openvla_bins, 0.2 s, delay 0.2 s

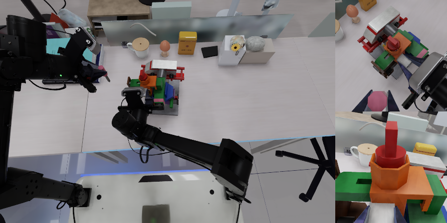R -92 -76 673, 7 -82 57, 99 -2 -14, 25. L -192 -118 505, 55 -14 82, 64 71 -30, 15. Camera 793, 1 -39 -92

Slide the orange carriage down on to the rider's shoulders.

126 131 134 126 154 116 0 128 128 128 128 128 128 0
